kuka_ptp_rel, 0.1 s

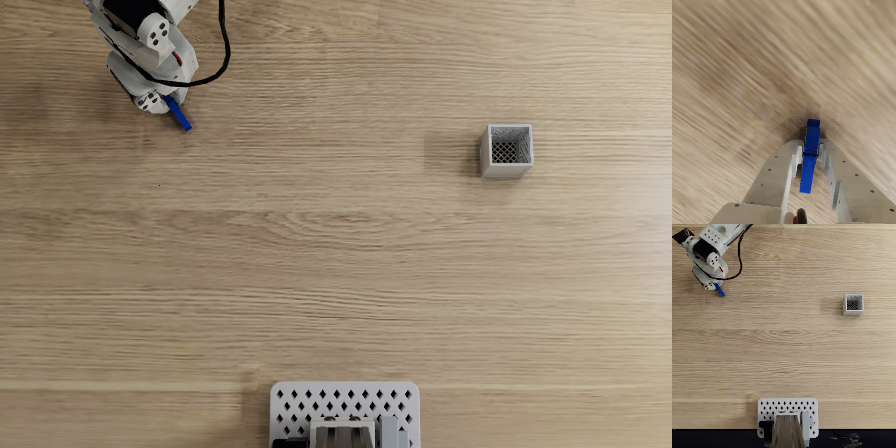R joints 36 57 -59 85 -13, 240 -175 15, 9 -6 -99, -62 78 -10, 8. Camera 463 3 648, -18 -2 -98, -4 100 -1

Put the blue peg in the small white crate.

PTP_REL {A1 -0.38, A2 -2.68, A3 2.80, A4 -0.69, A5 0.54}
GRIP(0.0)
